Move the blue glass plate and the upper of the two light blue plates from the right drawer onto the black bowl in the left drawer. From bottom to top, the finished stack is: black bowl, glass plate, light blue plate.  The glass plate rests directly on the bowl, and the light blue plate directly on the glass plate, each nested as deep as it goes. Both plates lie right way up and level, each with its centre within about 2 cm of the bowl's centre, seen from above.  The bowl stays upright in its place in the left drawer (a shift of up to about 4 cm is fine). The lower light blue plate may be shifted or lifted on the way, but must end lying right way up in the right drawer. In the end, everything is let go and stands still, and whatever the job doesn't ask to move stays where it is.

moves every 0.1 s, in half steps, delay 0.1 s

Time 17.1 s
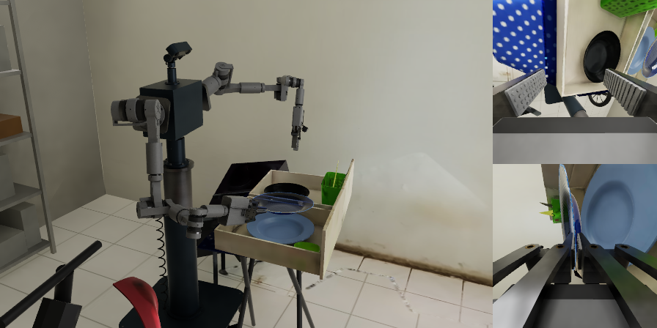C520 R518681628567532566477595477003e423680629 L560669759490590458480457412079e550605864

R511492642502510501498e457520621
R508498643501510503498
R508502643500510500498
R508502643501512498498e397504569
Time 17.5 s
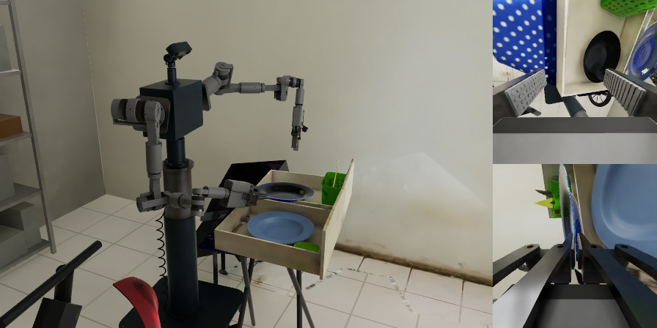C520 R522680659573533560476595478003e413683652 L560669759490590458480457412079e550605864

R508508643502510501498e380504521
R506520644503504499498
R501516582
R494504522e478504461
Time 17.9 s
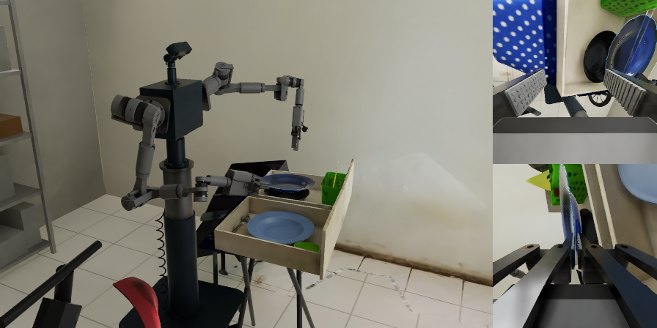C520 R524682685576530557475595483003e397684659 L560669759490590458480457412079e550605864

Re485506456
R497504501
hold
hold
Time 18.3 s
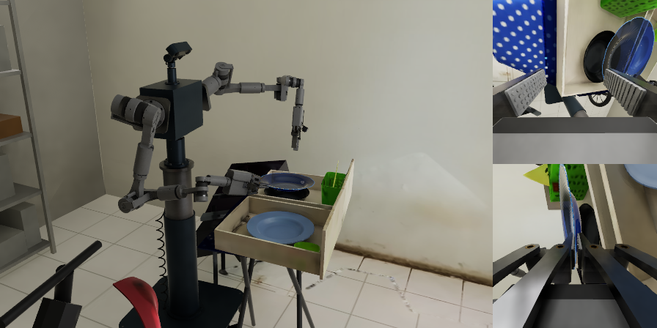C520 R524683684576531557475595482003e395684656 L560669759490590458480457412079e550605864

hold
hold
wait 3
R502502510
R504504520499500502498
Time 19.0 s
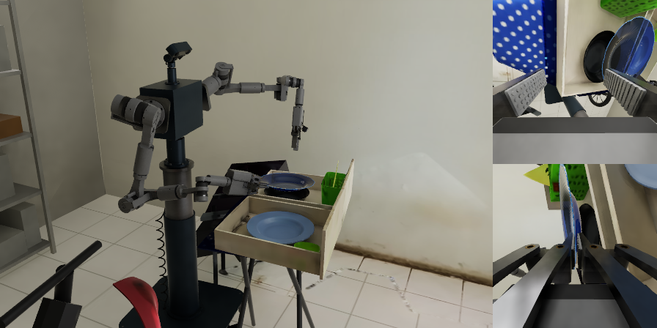C520 R524683686576532557475595481003e395684655 L560669759490590458480457412079e550605864

R506504534e496500485
R510506544497500501498e495502478
R508508550
R508508548499500502498
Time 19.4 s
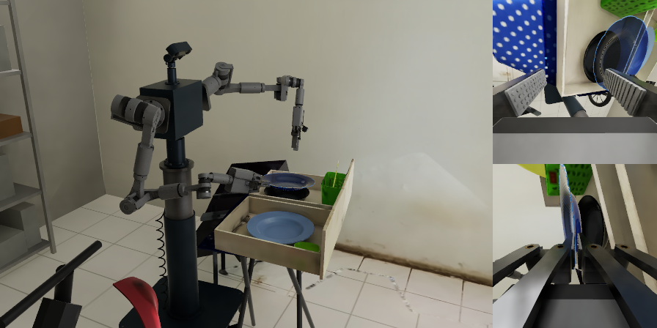C520 R526685695576533556473594480003e395684654 L560669759490590458480457412079e550605864

R504514529498500504498e501502478
R502520510e499506446
R500530500494500504498
R500536500494500508498
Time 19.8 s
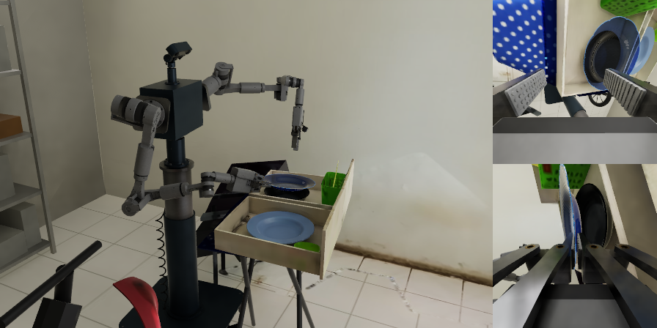C520 R526689697575537555471593478003e396684651 L560669759490590458480457412079e550605864

R501526503493500510498e519502460
R500522500490500513498e528502449
R498518499483498517498
R502516496482500520498
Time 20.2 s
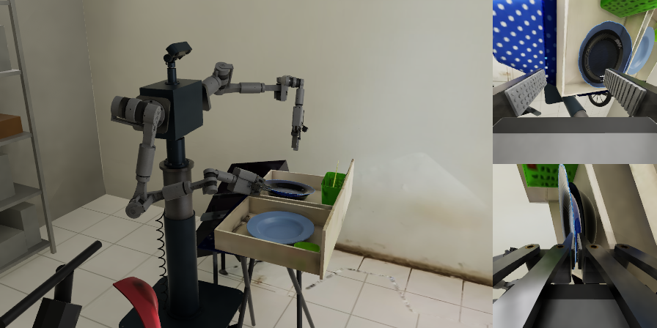C520 R527693698570550552460587470004e404684646 L560669759490590458480457412079e550605864

R503510499484500521497e572496474
R503512499483500523497e583492459
R502514496478498523496
R501512498480498524495
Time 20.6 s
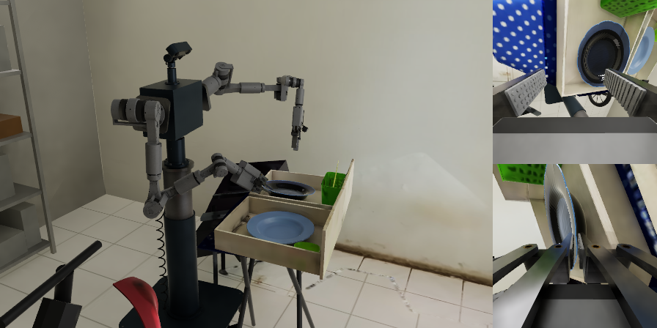C520 R527696697559568543445573460008e421681643 L560669759490590458480457412079e550605864

R504504502481498522510e592474477
R505498503484500521509e595468467
R505500498489498510508
R504498500
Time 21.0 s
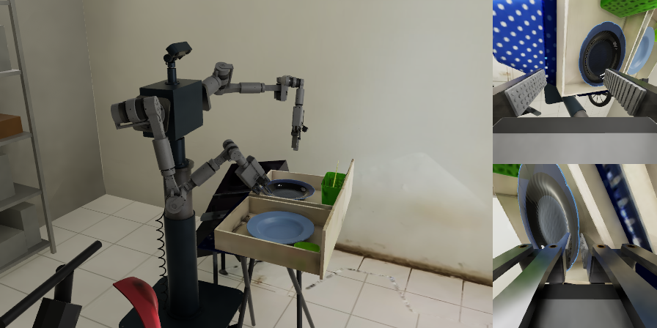C520 R527698698549579536436561453015e434678641 L560669759490590458480457412079e550605864

hold
hold
hold
hold
R499498497495500506509
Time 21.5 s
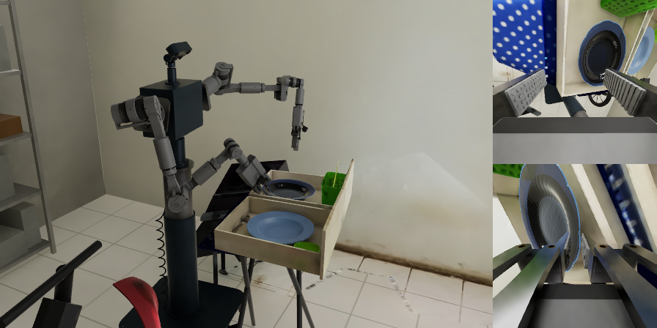C520 R526698698549579536436561453015e437676641 L560669759490590458480457412079e550605864

R497494496490500513509
R495472496490500513512e571462476
R490452493491500514508e580452465
R483438450483492512520
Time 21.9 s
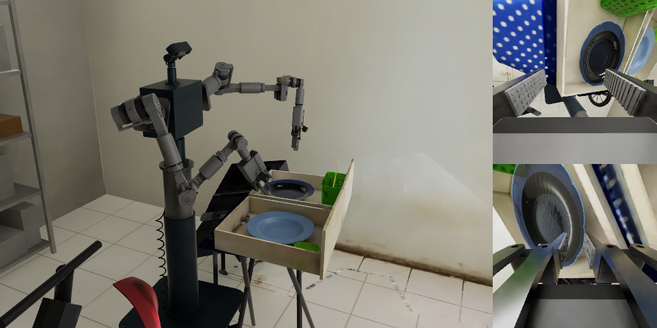C520 R524693697540587530430550449028e448670637 L560669759490590458480457412079e550605864

R478428419482484511517
R489442396481484513540
R498460382481486513539e551438420
R500476377482486514528e533444416
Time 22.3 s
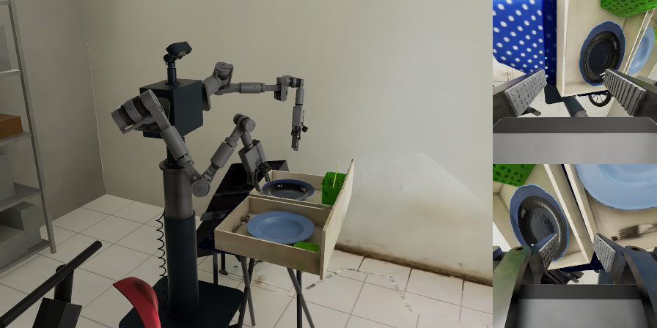C520 R520681672525595521434532432075e462657624 L560669759490590458480457412079e550605864

R502486373480486515510
R505494372480486515500
R506498373482484516500
R505508372482486516500
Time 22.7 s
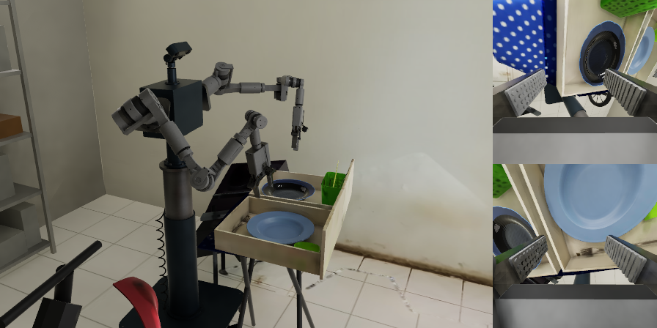C520 R520681648513599510440516421080e465647609 L560669759490590458480457412079e550605864

R504514374480486515500
R504526378480486515500
R507536382482486516500
R504550402484488515500
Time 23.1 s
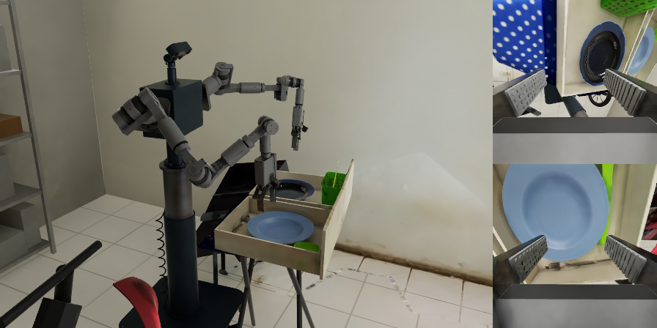C520 R521688619500600495451495413080e464639598 L560669759490590458480457412079e550605864

R502560424485490513500e493500492
R499550460489492510500e497510505
R499538488493496506500
R499520497
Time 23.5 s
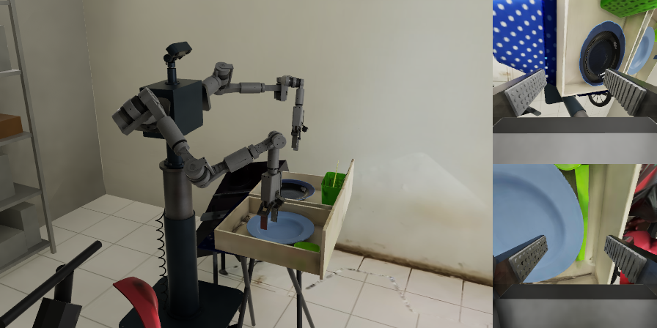C520 R522697611494599487456486412080e463638596 L560669759490590458480457412079e550605864

R498504499
hold
hold
R506522507
R511544514
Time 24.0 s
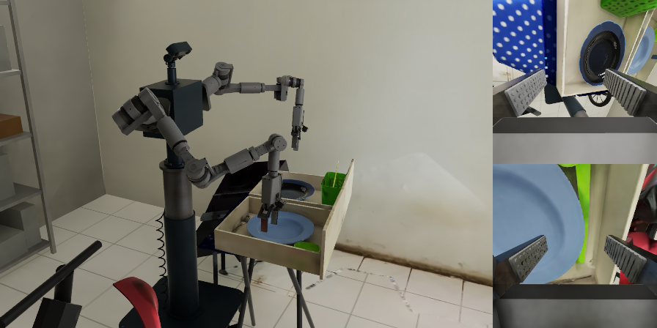C520 R523698612495599487455486412080e463640597 L560669759490590458480457412079e550605864

R506558511
R498562504
R496550503
R500536504
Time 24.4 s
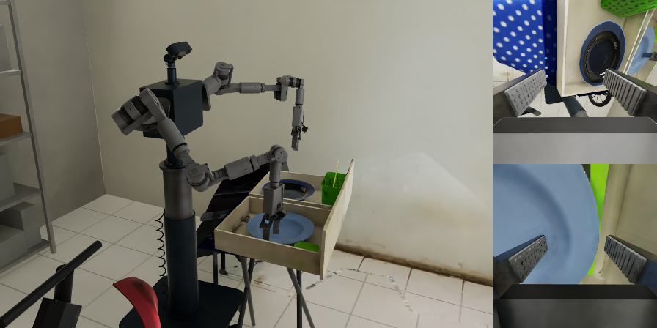C520 R523711613494599487455486412080e462644600 L560669759490590458480457412079e550605864

R502520505
R501510507
R500504504
hold
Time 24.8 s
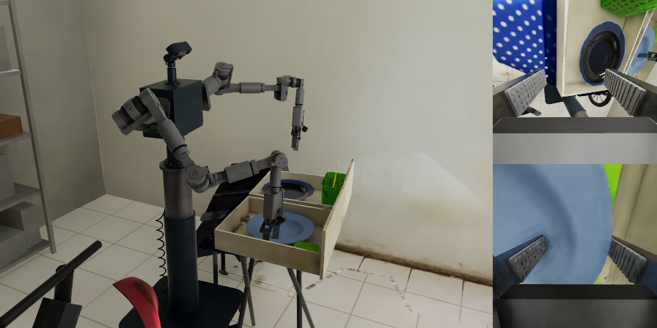C520 R524713614494599487456486411080e461645601 L560669759490590458480457412079e550605864

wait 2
R502500501
R503500504
R502500505
R503500504
R503500504
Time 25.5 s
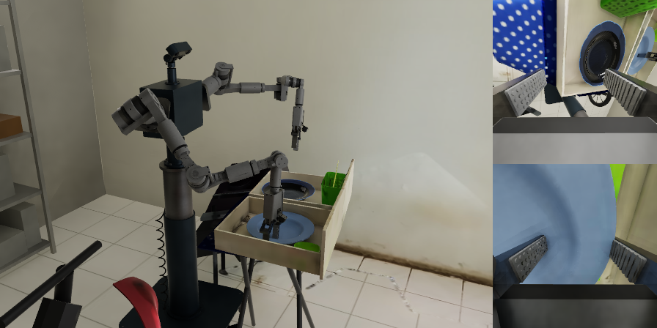C520 R524714615494599487456486411080e462645602 L560669759490590458480457412079e550605864

R502500505
R502500505
R503500504
R503500504
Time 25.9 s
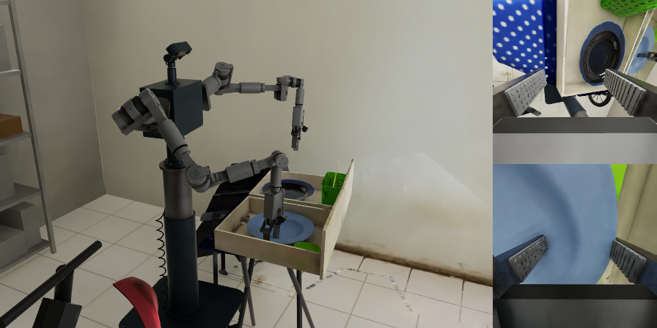C520 R524714615494599487456485412080e462645602 L560669759490590458480457412079e550605864

R502500505
R504500506
R504498506
R500500500
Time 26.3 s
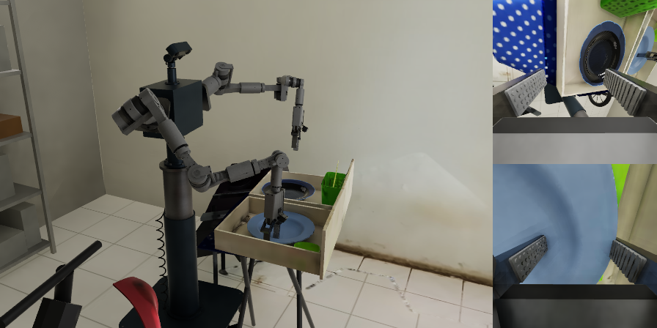C520 R524714616493599487456485412080e463645603 L560669759490590458480457412079e550605864

R500500500
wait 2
R501500503
R502500505
R502494505
R500488504
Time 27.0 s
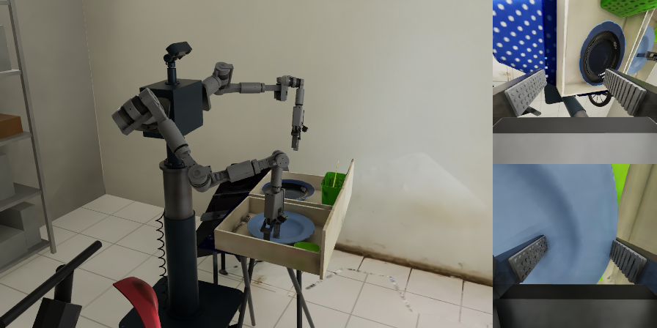C520 R524713616493599486456485412080e463645602 L560669759490590458480457412079e550605864

R501484503504500500500
R505480504508500497500
R505478504514500493500
R502478505520500490500
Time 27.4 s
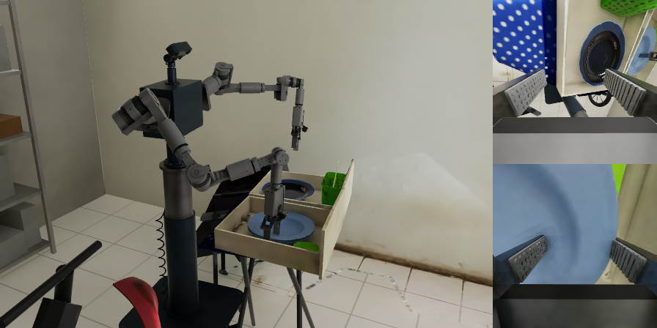C520 R525709618497600495455495411080e460645599 L560669759490590458480457412079e550605864

R503474504526500486500
R505472504533500482500
R503472504537500482500
R499474502540500481500
